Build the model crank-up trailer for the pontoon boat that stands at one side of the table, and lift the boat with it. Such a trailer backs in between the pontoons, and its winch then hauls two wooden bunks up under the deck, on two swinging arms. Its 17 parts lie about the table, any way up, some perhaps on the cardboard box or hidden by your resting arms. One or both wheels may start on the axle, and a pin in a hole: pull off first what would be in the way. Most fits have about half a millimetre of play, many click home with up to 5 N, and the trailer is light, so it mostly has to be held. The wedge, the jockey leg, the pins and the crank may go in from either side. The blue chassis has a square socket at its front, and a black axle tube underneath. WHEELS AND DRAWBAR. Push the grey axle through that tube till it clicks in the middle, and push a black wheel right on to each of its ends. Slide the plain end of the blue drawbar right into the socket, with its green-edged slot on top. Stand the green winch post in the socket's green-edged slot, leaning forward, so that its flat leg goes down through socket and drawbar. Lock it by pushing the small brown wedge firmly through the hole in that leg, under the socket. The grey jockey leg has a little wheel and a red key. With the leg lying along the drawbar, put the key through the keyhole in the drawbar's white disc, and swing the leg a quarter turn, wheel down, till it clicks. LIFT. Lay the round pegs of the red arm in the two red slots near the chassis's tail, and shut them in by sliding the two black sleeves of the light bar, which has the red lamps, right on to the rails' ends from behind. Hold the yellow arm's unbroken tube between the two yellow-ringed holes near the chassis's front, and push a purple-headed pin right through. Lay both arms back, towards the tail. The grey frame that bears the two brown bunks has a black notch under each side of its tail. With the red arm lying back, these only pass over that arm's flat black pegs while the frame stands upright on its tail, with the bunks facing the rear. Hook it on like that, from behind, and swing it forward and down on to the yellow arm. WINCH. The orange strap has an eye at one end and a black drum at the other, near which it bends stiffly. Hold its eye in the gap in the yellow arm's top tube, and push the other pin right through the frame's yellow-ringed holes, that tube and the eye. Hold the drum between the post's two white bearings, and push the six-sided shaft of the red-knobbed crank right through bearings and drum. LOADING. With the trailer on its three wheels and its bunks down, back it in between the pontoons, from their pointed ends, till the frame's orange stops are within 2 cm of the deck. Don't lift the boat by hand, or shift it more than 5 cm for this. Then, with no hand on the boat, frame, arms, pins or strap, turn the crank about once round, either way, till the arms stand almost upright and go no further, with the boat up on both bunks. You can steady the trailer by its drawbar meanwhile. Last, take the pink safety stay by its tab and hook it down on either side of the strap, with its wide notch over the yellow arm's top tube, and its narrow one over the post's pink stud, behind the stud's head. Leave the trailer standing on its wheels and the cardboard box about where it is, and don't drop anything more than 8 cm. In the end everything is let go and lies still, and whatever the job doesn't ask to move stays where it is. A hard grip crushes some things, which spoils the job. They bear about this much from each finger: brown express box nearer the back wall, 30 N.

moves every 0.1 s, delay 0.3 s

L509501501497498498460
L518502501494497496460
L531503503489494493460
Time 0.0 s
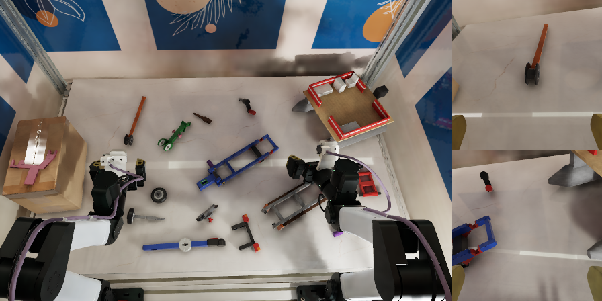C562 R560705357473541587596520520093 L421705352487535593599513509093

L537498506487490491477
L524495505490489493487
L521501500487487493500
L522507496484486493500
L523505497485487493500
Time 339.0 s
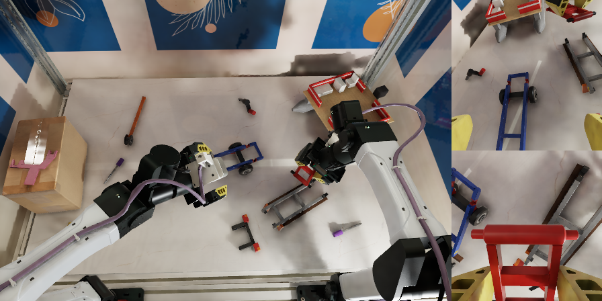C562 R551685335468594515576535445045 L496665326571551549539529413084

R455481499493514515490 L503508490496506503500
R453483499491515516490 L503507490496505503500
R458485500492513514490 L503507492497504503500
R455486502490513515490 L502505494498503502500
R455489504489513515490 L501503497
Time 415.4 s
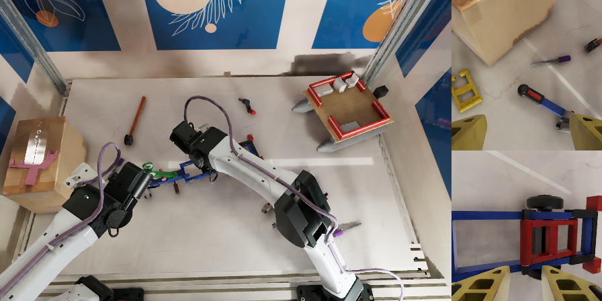C562 R496704353519588544587464534023 L421681316450572548560489579062

R500502499 L465527473494482508500
L468530475495482507500
L470532478497483506500
L471535478497483506500
L475534480497485506500
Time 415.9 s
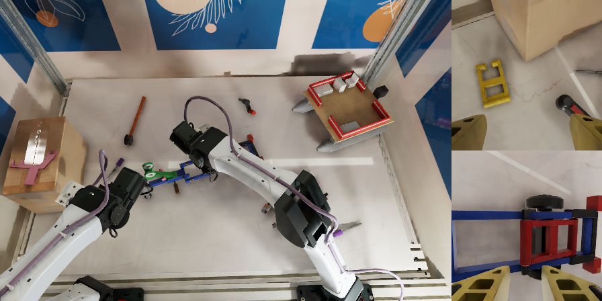C562 R496704353519588544587464534023 L412693310440574530538494592062

L480529484498488505500
L483524486499491505500
L485520485499493504500
L487515485498494505500
L488512485497495505500
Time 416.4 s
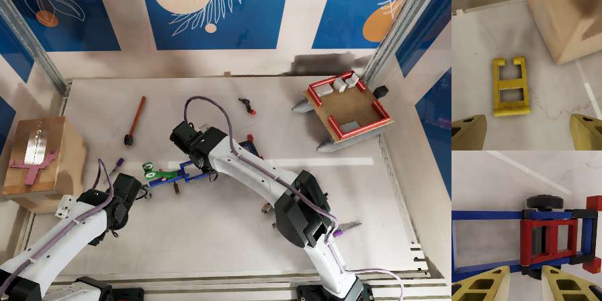C562 R496704353519588544587464534023 L404706306434574516521497598062

L489511485496496505500
L488510484496496505500
L488509483496497505500
L488509483495497505500
L489509482495497505500
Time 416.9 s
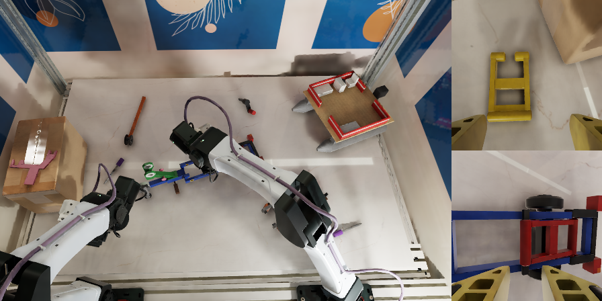C562 R496704353519588544587464534023 L403712306434574514515495599062

L490507482494497505500
L490504482495498505500
L490502482495498505500
L490501482495498505500
L490500481494498505500
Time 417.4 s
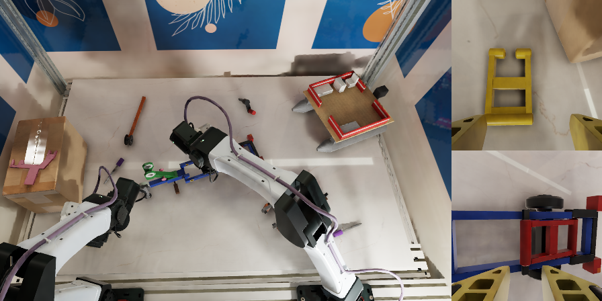C562 R496704353519588544587464534023 L402715306434574513514494599062

L490500481494499505500
L491499483494499505500
L493497487495499505500
L494495492497500504500
L496496494498500503500
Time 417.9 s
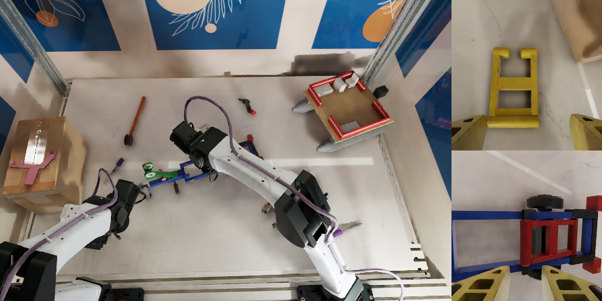C562 R496704353519588544587464534023 L402717304433574511512496599062

L497497496
L499498498
hold
hold
hold
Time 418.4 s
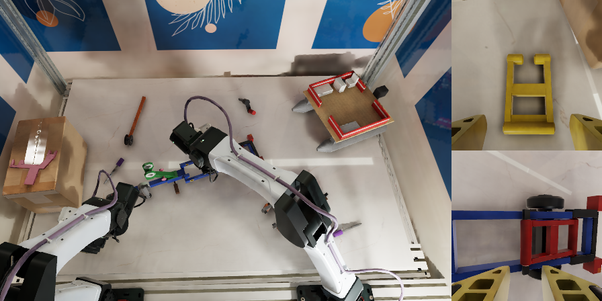C562 R496704353519588544587464534023 L400716301431571509512500599062

hold
R503508504
R505514508
R506514507
R507519508
R508523508
R509525509498502498500
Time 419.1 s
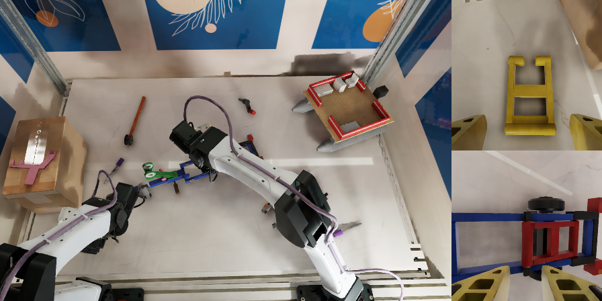C562 R495704353518588545587465534023 L400716301430571509512500599062

R509526509498502498500
R509524506498501498500
R508521505
R508521505
R508521506
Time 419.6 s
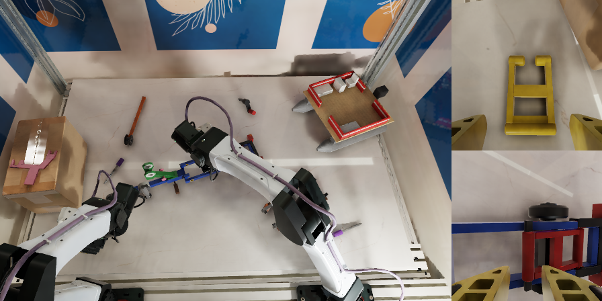C562 R496707355518588545587465534023 L400716301430571509512500599062

R509522506498501498500
R509521504498501497500
R509520503498501497500
R508517502498501497500
R508516501498501498500
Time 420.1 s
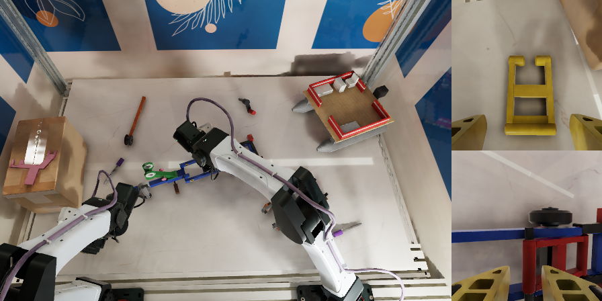C562 R496710357517587545588465534023 L400716301430571509512500599062

R508515501498501498500
R508515501498501498500
R508513501498501498500
R505509501
R502504500
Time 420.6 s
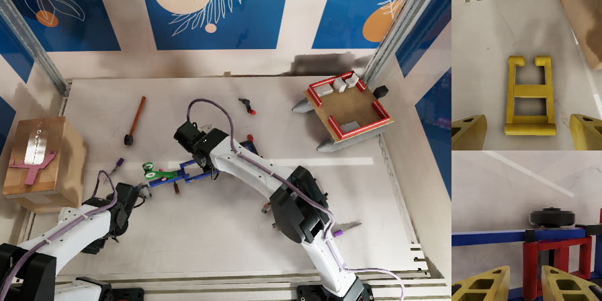C562 R496711357518588545587465534023 L400716301430571509512500599062

hold
hold
hold
R500499499500499500477
R500499499500499500477
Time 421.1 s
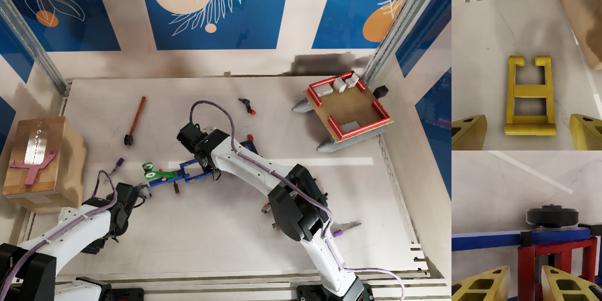C562 R498714358520588543587464533023 L400716301430571509512500599062

R499499499500500500489
R499499499500500500489
R500499500500500500489
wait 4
R500497500499500504490 L493506502
R500494499497500508490 L487511503
R500491499495500515490 L482516505500501500500
R501487500493500520490 L481517508500503501500
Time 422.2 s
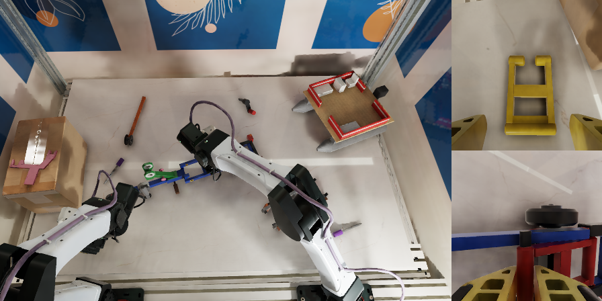C562 R498714358520588544587464534011 L400716301430571509512499599062

R500484500491500526490 L484515511501504501500
R497482499490499528490 L487514512501505501500
R495482498490498530490 L492509512500504501500
R493482497489498530490 L495505510500504501500
R493482497489498530490 L498502508500503501500
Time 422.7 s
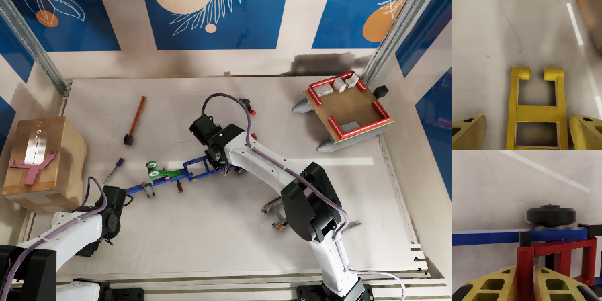C562 R501712359507592538592479534011 L393722300431572507509499600062

R494483498489498530490 L498501506
R495484498490497530490 L498502504
R496484498490497530490 L498502503
R497485498490497530490 L498502502
R498486499490497530490 L498501501
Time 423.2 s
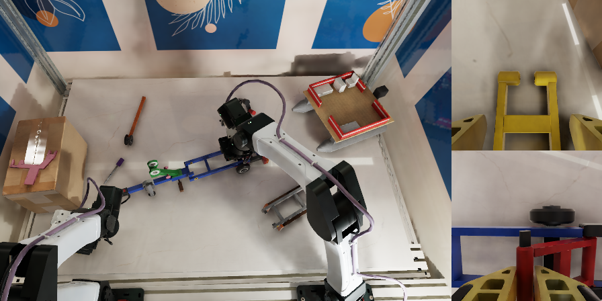C562 R504707360477594527593513534011 L392723302431572510512498599062

R499487499490497530490
R500488499490497530490
R500490499491497529490
R501491499491497529490
R503493500491497528490
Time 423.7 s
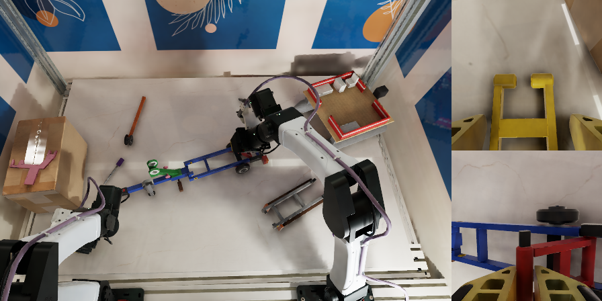C562 R507702361448584516583547529011 L392723303430571510513499599062

R504493501490497528490
R504494501490497528490
R504495501490497528490
R504496501490497528490
R505497502490497528490
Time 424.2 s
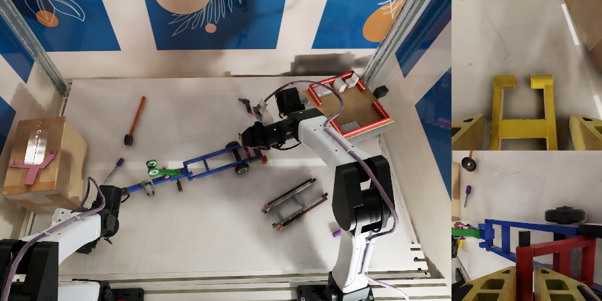C562 R511699363423564508564574523011 L392723303430571510513499599062

R504498501491497525490
R504499501492498522490
R502500501495498514514
R501501500497498507500
R500501500499499502500
